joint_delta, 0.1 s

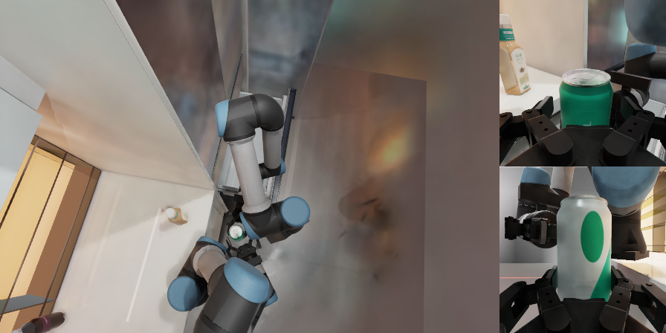R joints -200 -34 142 -94 -64 174, 77 -20 800, -67 71 21, 73 69 -1, 61. L joints -334 -68 147 -90 -56 -174, 71 -20 851, 98 -15 -16, -15 -99 1, 85. Camera -15 -25 2083, 24 -17 -96, -58 -81 0

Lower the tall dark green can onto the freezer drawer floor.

R479501481516479505460 L449467456549417479501
